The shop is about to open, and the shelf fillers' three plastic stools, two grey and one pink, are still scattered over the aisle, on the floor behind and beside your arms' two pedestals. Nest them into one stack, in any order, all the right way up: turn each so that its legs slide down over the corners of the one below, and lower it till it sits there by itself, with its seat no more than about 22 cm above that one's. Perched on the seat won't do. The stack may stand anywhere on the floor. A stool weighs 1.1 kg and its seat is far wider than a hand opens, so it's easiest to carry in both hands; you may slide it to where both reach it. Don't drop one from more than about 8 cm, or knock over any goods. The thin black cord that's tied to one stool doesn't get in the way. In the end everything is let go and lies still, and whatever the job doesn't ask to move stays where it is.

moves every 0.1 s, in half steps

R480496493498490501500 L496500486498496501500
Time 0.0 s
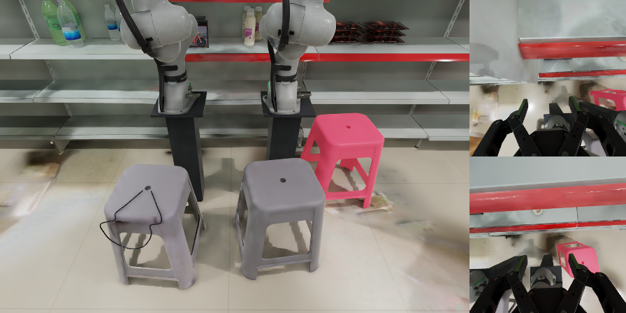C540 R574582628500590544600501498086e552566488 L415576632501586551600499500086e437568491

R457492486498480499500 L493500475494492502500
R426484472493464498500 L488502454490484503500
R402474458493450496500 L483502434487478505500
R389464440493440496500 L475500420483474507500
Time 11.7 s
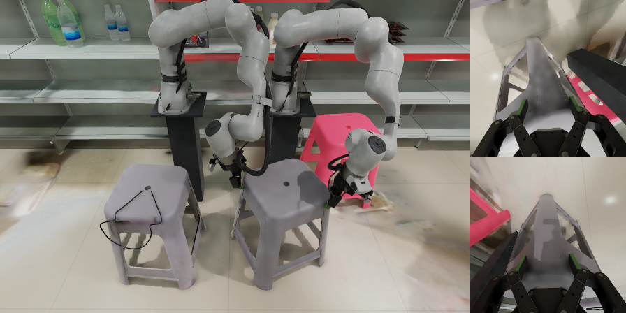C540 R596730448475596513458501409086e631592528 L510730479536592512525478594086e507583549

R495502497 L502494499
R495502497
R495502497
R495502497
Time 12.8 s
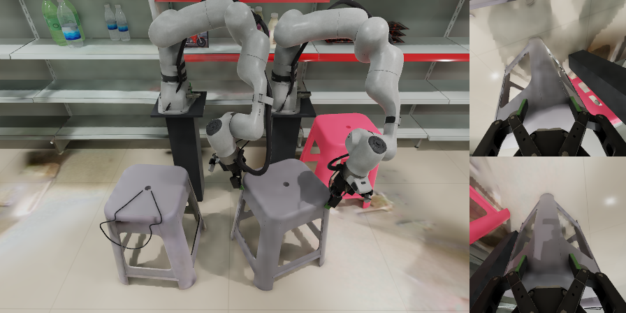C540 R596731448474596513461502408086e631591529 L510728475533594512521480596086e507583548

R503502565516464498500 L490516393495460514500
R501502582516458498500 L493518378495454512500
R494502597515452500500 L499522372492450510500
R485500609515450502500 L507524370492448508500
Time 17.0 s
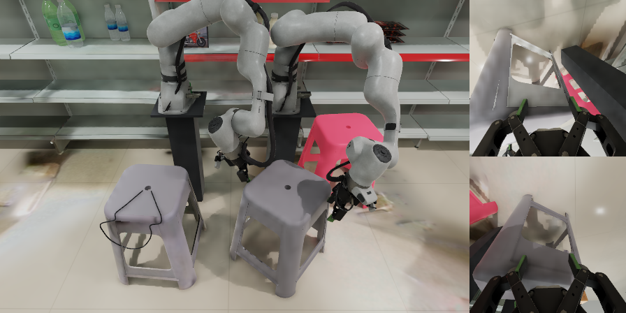C540 R594731433471596508477501403086e625593519 L518727486543589514514478597086e505575545

R527502565501484504500 L469512430493486504500
R526494568501484504500 L470518431493480504500
R520490569501482504500 L473520429494478502500
R515488575503480503500 L478520423492476502500
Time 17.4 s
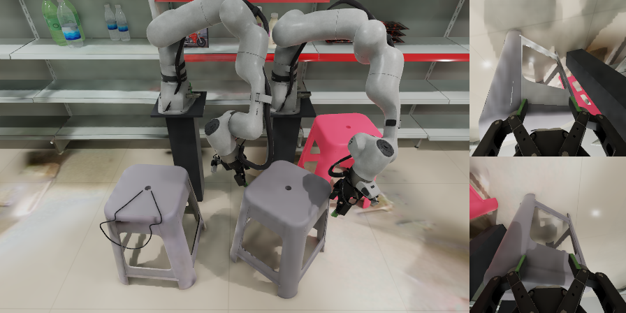C540 R598732439469595504484499401086e628591524 L514726478542590512509483598086e505576542

R507490581505478503500 L483520420492476502500
R500492585505476503500 L487520419492476502500
R492492587505476505500 L494520421494476502500
R486492587505478505500 L498520422494476500500
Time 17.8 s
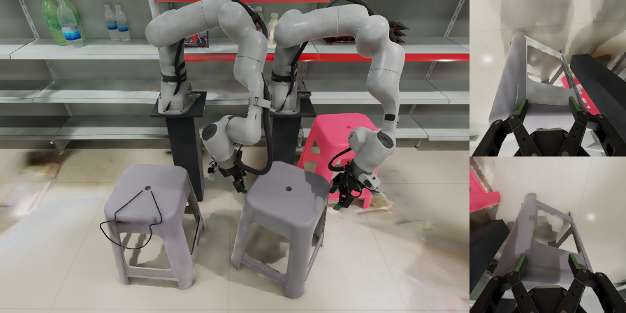C540 R601731448467594500495499400086e632588530 L511727468541591510501488599086e504580538

R481492586505478505500 L502520423494474500500
R477492585505478505500 L507520424494474500500
R472492584503478503500 L511520425494474500500
R468492583503478503500 L514520428494474500500
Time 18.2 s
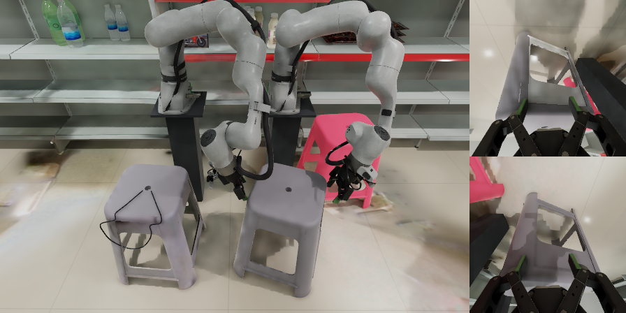C540 R602732457465594497506499400086e634586536 L511727458541591509493494600086e502584534

R464490582503478505500 L519520431494472500500
R459490581503478505500 L524520434496472499500
R471486547503492510500 L513518470497486497500
R485482512502506514500 L501514504500500492500
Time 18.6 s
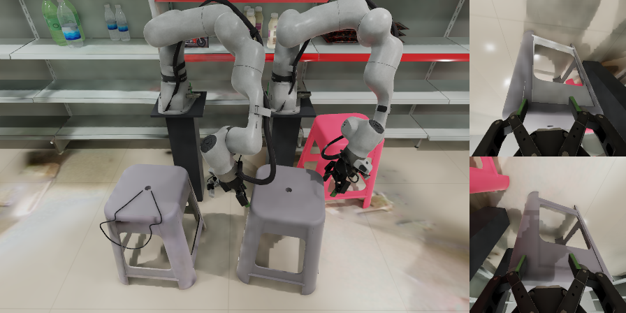C540 R600731465463593495514500401086e636584541 L512728450542591507487498599086e500587530

R500480475501520520500e514540538 L485510539499514488500e502484506
R513480447500530525500e509558525 L473504561498524484500e505466511
R522488441498530523500 L467498564498526486500
R522500442497526519500 L469488556497524490500
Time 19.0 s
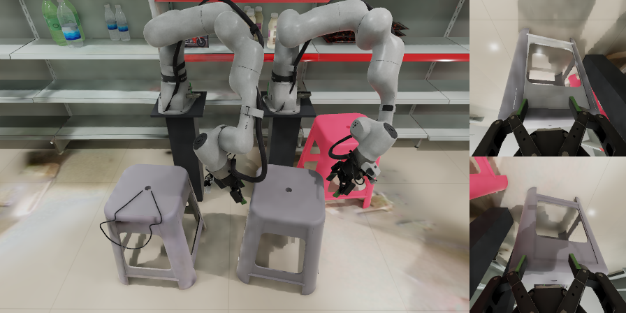C540 R602727460455589501501502400086e637586543 L509730457549587501499499600086e501585531

R511510462496516516500 L480482534498514494500
R501514479497508511500 L490482517498508499500
R496514491498504509500 L496486507
R495510497500504506500 L497492503
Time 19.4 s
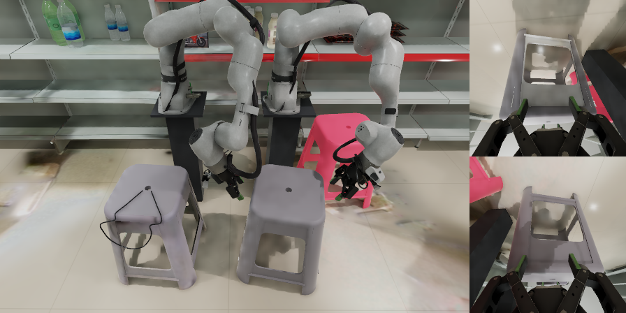C540 R603728456452588502497500400086e636591542 L508728460551586498504499600086e501581532

R498506499502504506500 L497498503
R499504498 L495502503
R499502496 L494502502
L496502501
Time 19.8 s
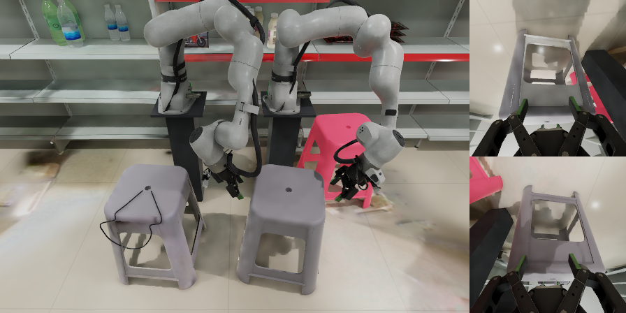C540 R603728456451587504495501400086e636592542 L507728461550586498504500600086e501581532

hold
L497500497
L497500495
L497500495
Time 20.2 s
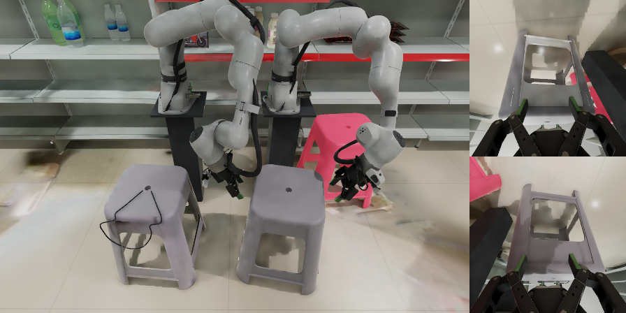C540 R603728456449586503495501400086e637594543 L507728461550587497504501600086e501581533

hold
hold
hold
hold
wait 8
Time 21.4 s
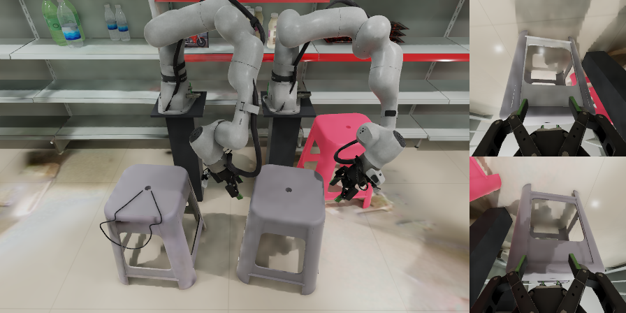C540 R603728456449586503495501400086e636594543 L507728460550587497504501600086e501581533

hold
R495516489501506502500 L514516505500506494500
R489532474500512506500 L521534509501512489500
R482558449502522514500 L534562518500522484500
R474582424501526520500e441600393 L542584524499526480500
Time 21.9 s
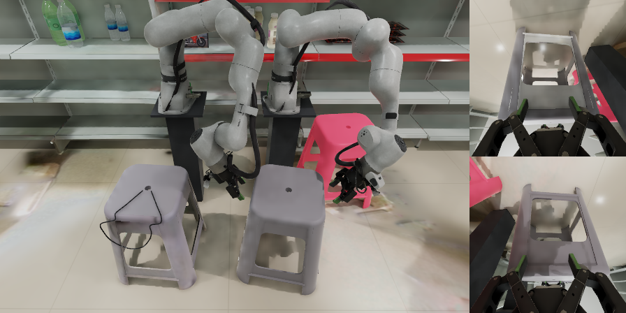C540 R602731454448585508487502401086e635597539 L510732462554584493511501599086e502584533

R471602427501522527500e427618389 L539600517498522478500
R472618439501514529500 L533606506496516476500e485596473
R474618465503506526500 L530598490495510474500e476598465
R479612483503500526500 L533590483495506474500
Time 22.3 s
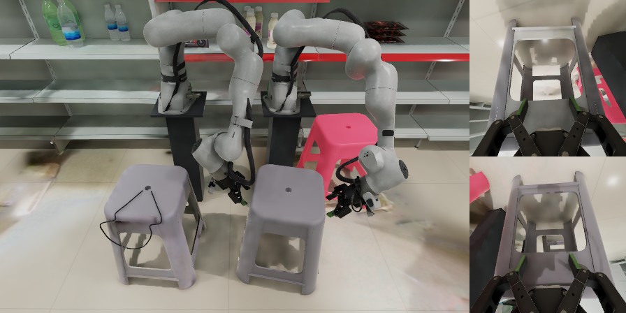C540 R596743447439577516477502403086e626610525 L515745465562577488519500598086e501596532

R474594494502496522500e426580439 L544572478495502474500
R468576498501496518500 L555556475495502474500
R464552495500498515500 L564538475496502476500
R459536494501500512500 L568528474496502476500
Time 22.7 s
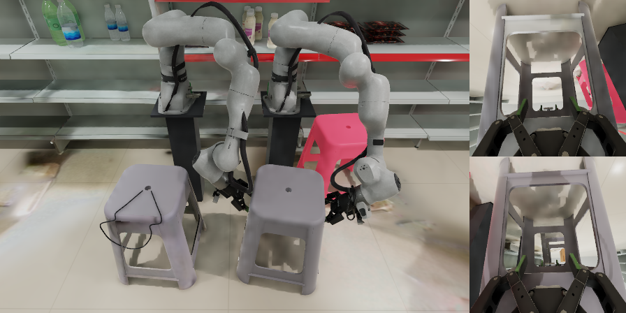C540 R590753449431570516479501402086e618618519 L521753464570570486519500598086e498606529

R468496496501500512500 L560488478495502481500e478500462
R477462498501500510500 L551454480495502483500e487464468
R477426500501498512500e521438492 L544420480495504483500
R470398504502500516500e532414498 L551392480495504483500
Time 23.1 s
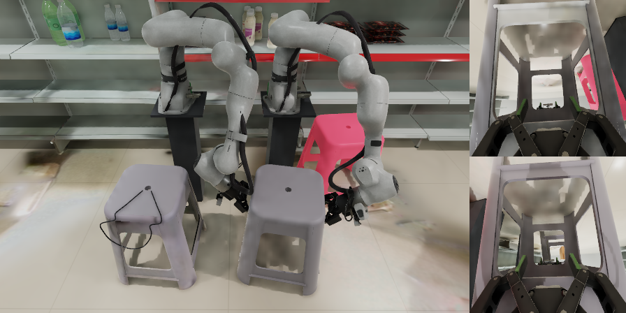C540 R587751448428568515479500402086e617616517 L524752462573566485520500598086e497606527

R469392506504500515500 L554382486495502483500
R466398511505500513500 L556380492495500483500
R465424517505500513500 L552398495498500484500
R462448520507500511500 L548418500498498486500e508436498
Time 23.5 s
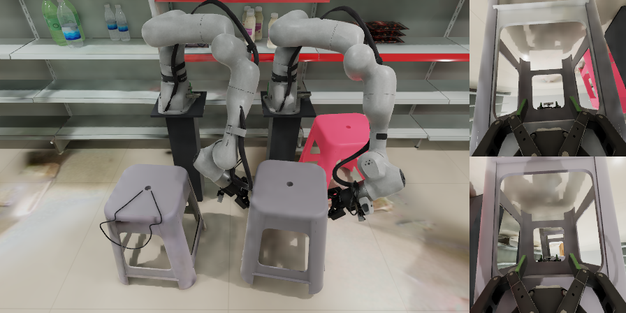C540 R588741446427567515478498402086e620608516 L525744460575564483521501598086e497600527

R460466521507498511500 L546434500501498487500e506450498
R458474521507498511500 L543444499501498489500
R461478518506498509500 L545446498501498489500
R463478516506498509500 L548446496499498490500
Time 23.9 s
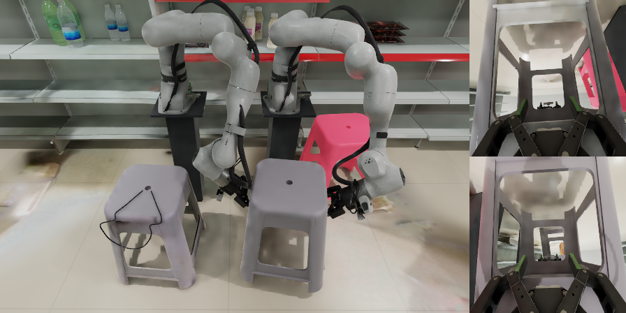C540 R587740447426566516478499402086e621607517 L525743461575563483521501598086e498599527

R464478514506498509500 L550446493499500490500
R464478514504498509500 L550446493499500490500
R464478512504498509500 L550446493499500490500
R460450513504498509500 L544418493499498488500
R454422512505498511500 L537390490499498488500
R442372515505496511500 L526342489501496487500
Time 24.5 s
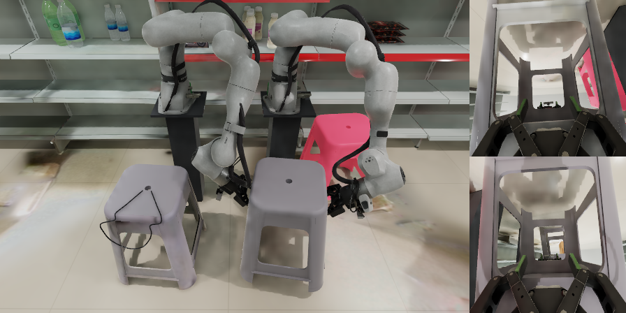C540 R586736448425565515479498402086e622604518 L524740461576563484520502598086e498596528

R434334517505494513500 L518304491501494487500
R429308523507492513500 L514278496502494485500e502322522
R427298528507492511500 L512266505504494484500e493312529
R424298534509492510500 L507266513504496484500
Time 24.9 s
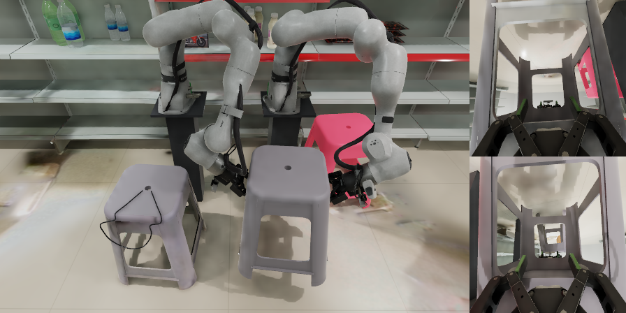C540 R582713446422561513481497402086e627588523 L520718456577562485516504599086e499581529

R421302537508492508500 L505272519507496486500
R418308534508492508500 L501276518507496486500
R417314530508492506500 L498278515508496483500
R415318522507492504500 L494280508508496483500
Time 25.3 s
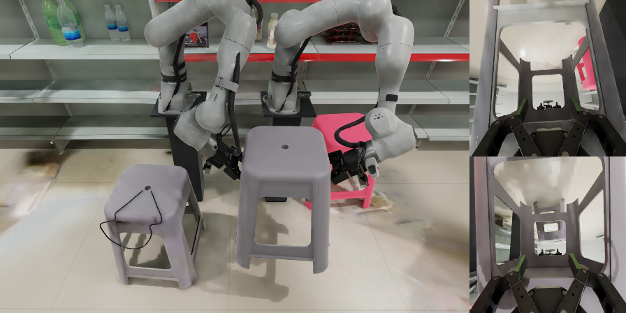C540 R575687446420558511485497401086e628569530 L513692454577563487513504599086e496561534

R411322517509492504500 L492282502508496483500
R410326511509492502500 L489286497508494483500
R409330507508492500500 L488288493508494481500
R409334507508492500500 L487292491508494481500
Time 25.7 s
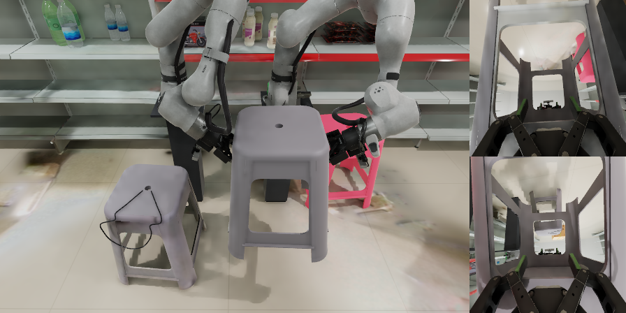C540 R567661443419558508488497401086e625553536 L505667450577563490510504599086e489544537

R408338505508492500500 L487296491508494481500
R405346506508492500500 L481306492508494483500
R401354507509494502500 L478314493508494483500
R393368510509494502500 L468330496508494481500
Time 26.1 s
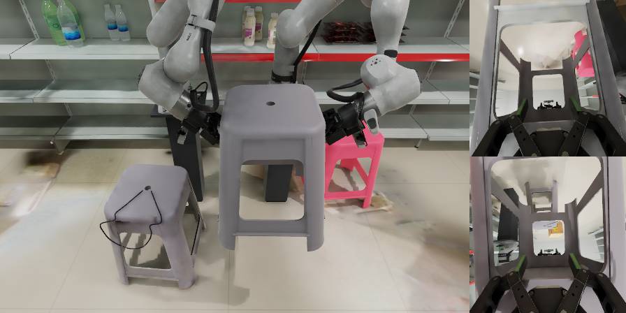C540 R557639440419558504492496400086e619540541 L495644445577563491508504600086e479532540

R385378510509496502500 L462342498508494481500
R374392510509496502500 L450358499508494483500
R368402510509496502500 L443368496506492484500
R359418508508496500500 L435380496506492484500
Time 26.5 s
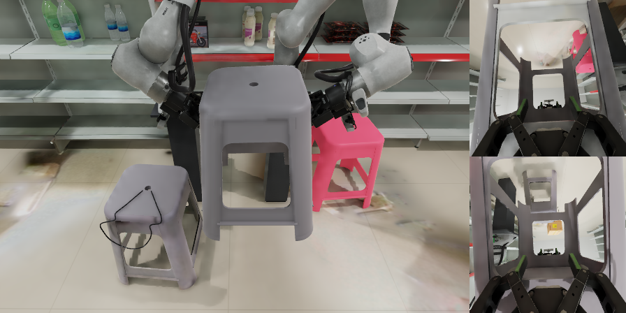C540 R542623439419558504493497400086e612532544 L481628443578562492507503600086e469524542

R353428508506496500500 L426390495506492484500
R341440509507496502500 L416404495507492486500
R332450507507496502500 L406414496505492486500
R320462508505498503500 L394428497505494486500
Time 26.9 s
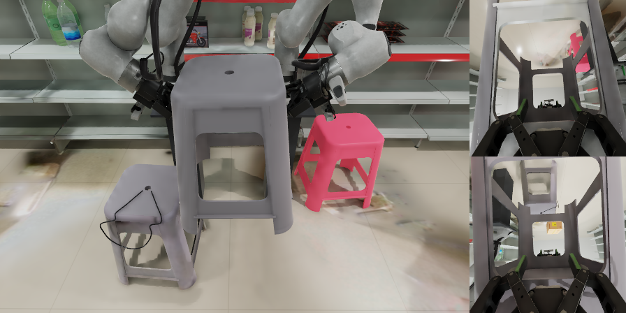C540 R524614439419559504494498400086e606528542 L462619443578562494506502600086e462521538

R311470506505498503500 L386440499504494484500
R304480510505498503500 L379450503502496485500
R301484513505498505500 L375460506502496485500
R300488519503500505500 L375466512503496487500
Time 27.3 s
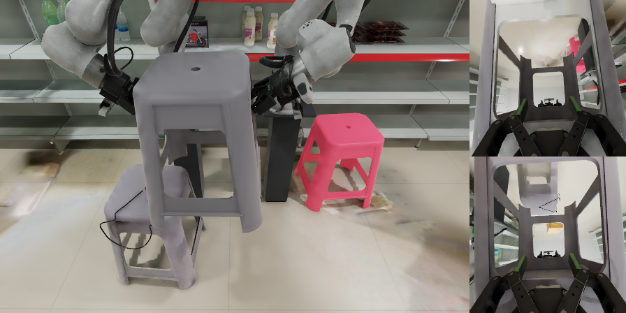C540 R499613440420559504493498400086e600526534 L438616444579561492508502600086e453522530

R301490523503500505500 L378472517503494487500
R305494530505500505500 L380478525505496488500
R307496536505502505500 L383484533505496488500
R309498544505502505500 L385490543506496490500
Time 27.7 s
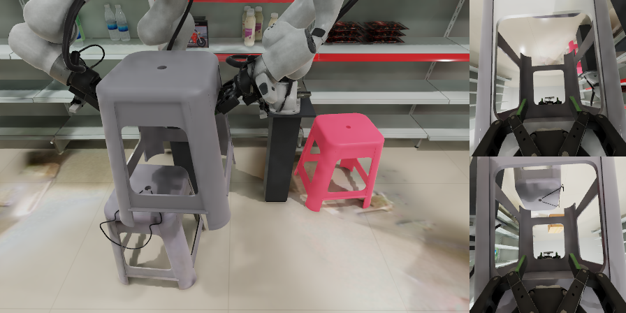C540 R475615444420560506492498400086e591527525 L413616449579560490510503599086e442524522

R308498548506504507500 L385494549506496490500
R321494549504504507500 L397494550506498490500
R330490547504504509500 L409494549504498491500
R352486541504504509500 L430492539503496489500
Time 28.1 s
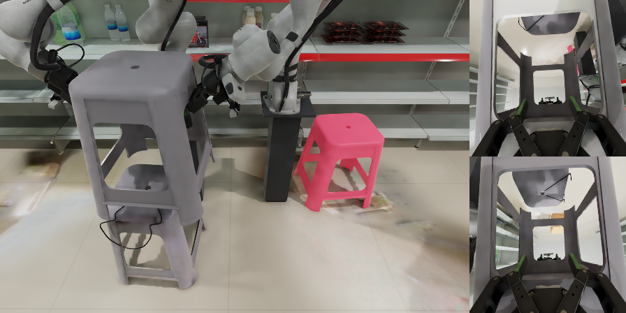C540 R454618451421561508489498401086e581528518 L392618458579561488513503599086e433527516

R368484535505502511500 L447490533505496488500
R387482528505502511500 L466486521505494488500
R400480522505502511500 L479484516505494488500
R417478516505500511500 L496480509505494488500
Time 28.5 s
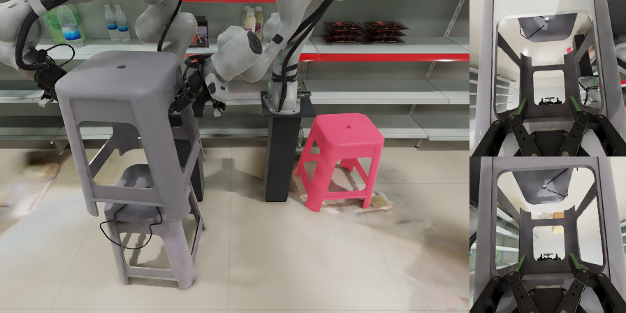C540 R443620455422562509487498401086e574529514 L382620463578561487515503599086e427530512

R429476512505500511500 L507478504503494489500
R439474510505500511500 L516476500503494489500
R446472508505500511500 L524474498503492487500
R450472507505500511500 L528472495503492487500
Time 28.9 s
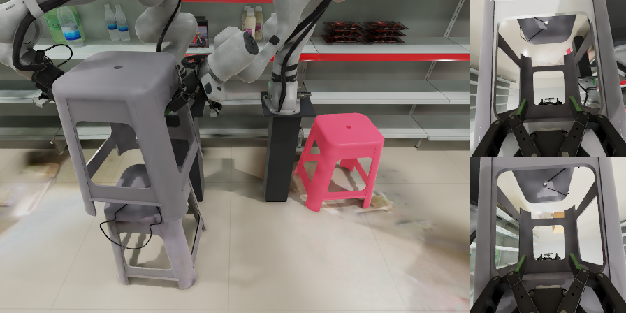C540 R441620456422561510487499401086e573529512 L379621464578561487515502599086e426531511

R450472507505500511500 L528472497503494487500
R450472507505500511500 L528470497503494487500
R450472507505500511500 L528470497503494487500
R450472507505500511500 L528470497503494487500
R450472507505500511500 L528470497503494487500
R447488510505498511500 L524482498503492487500
R441502513504498509500 L520494497503492487500
R438532514504496509500 L515522496503492487500
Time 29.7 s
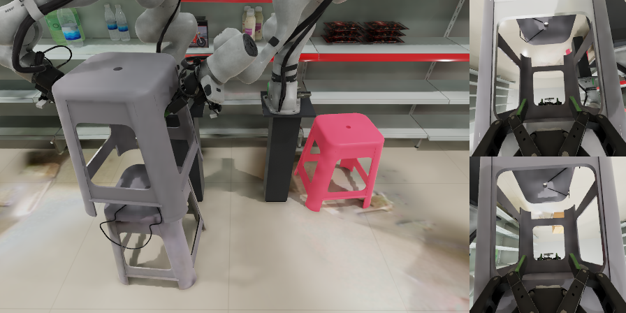C540 R440622456422561510487499401086e573531511 L379622464578561488514501599086e425533510

R436556517503496512500 L514546496503490487500
R441582513503496512500 L519576493501492487500
R446598508504498514500 L522598490499494488500
R449608503502498514500 L527612487499496488500
